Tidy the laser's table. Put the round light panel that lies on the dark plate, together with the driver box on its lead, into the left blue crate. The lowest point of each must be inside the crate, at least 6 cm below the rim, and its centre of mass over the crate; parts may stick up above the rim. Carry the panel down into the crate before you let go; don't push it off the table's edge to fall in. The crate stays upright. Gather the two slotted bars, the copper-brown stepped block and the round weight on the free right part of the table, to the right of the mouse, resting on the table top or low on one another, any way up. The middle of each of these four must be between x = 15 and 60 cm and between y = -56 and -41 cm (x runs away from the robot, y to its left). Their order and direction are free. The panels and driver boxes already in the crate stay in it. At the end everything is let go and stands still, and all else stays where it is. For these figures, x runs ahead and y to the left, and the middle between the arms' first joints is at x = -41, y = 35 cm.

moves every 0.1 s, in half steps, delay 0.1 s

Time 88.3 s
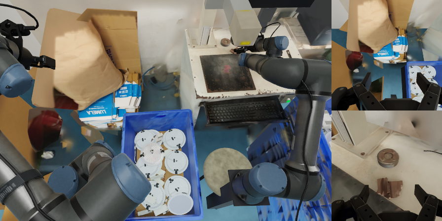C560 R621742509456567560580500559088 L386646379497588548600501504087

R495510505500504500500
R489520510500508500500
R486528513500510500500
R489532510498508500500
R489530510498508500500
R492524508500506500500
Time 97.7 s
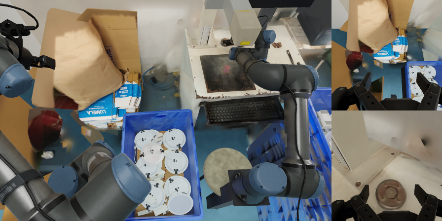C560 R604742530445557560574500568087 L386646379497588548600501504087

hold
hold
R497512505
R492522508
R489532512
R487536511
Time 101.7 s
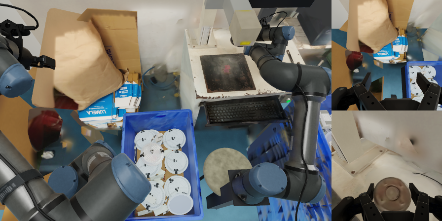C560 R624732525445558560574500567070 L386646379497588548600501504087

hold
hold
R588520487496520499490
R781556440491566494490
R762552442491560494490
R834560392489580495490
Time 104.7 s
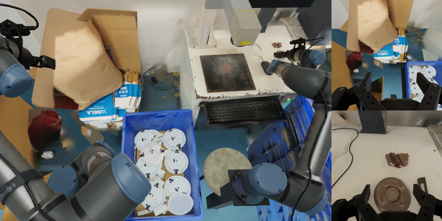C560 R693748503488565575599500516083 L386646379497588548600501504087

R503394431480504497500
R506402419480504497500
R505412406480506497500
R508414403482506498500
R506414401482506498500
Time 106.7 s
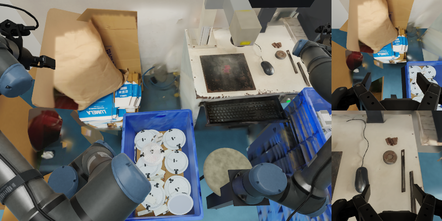C560 R694708463496585553600500508083 L386646379497588548600501504087

hold
hold
hold
hold
hold
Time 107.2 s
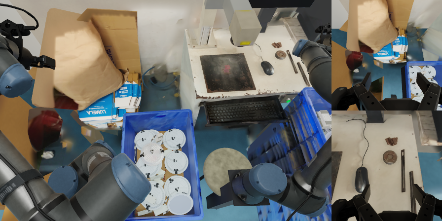C560 R694708463496585553600500508083 L386646379497588548600501504087

done
